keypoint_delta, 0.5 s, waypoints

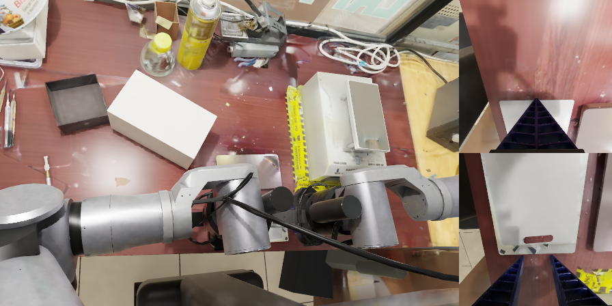R 351 704 58, -5 100 -1, -5 0 100, 41. L 165 704 48, 5 100 0, -6 0 100, 0. Camera 717, 26 93 28, 96 -27 0

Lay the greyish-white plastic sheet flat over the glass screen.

R506490501500500504501500495 L497490500499500500499500500
